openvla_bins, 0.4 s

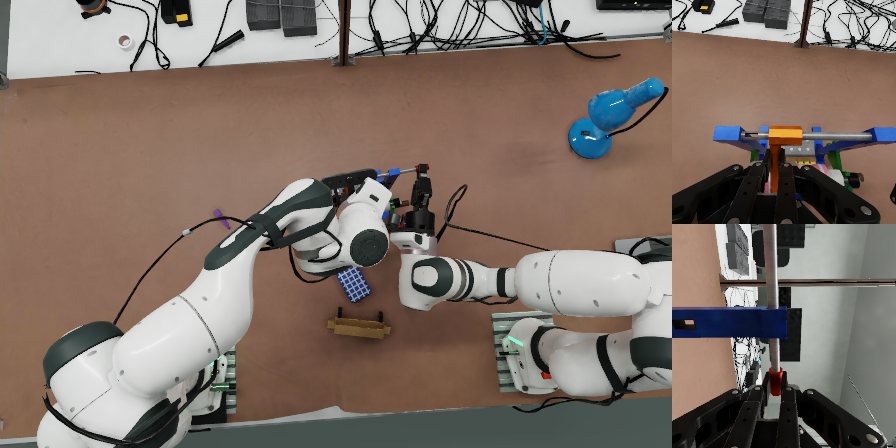R 224 -141 948, 8 -99 14, 1 -14 -99, 16. L 30 -80 951, -8 -36 93, 98 -18 1, 14. Camera 1203, 0 -14 -99

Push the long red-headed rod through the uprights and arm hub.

125 128 128 127 128 128 0 129 128 128 128 128 128 0
